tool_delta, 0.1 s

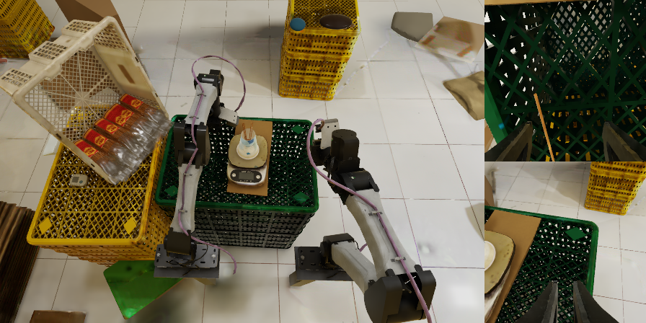R 226 737 452, -12 56 82, 99 1 15, 11. L -117 929 651, -1 100 0, -14 0 -99, 51. Camera 958, -1 89 46, 100 1 0

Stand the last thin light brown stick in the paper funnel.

R500500500500500500501 L502495512501500499501
